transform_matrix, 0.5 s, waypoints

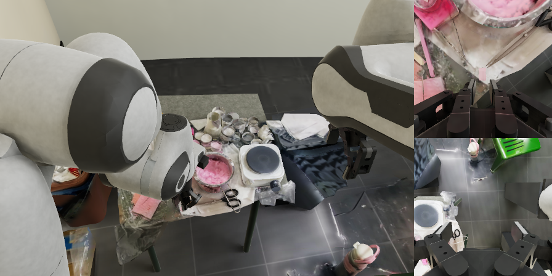R 323 -246 344, -4 -2 -100, -100 -3 4, 85. L 415 91 46, -1 1 -100, -59 -81 0, 22. Camera -61 41 870, 65 -4 -76, -7 -100 -1
right matrix: 0.033 -0.998 -0.044 0.323 -0.999 -0.032 -0.021 -0.246 0.019 0.045 -0.999 0.344; gripper: 0.085
left matrix: 0.808 -0.589 -0.010 0.415 -0.589 -0.808 0.006 0.091 -0.012 0.001 -1.000 0.046; gripper: 0.022

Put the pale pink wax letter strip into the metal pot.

left matrix: 0.807 -0.590 -0.001 0.423 -0.590 -0.807 0.004 0.086 -0.003 -0.003 -1.000 0.024
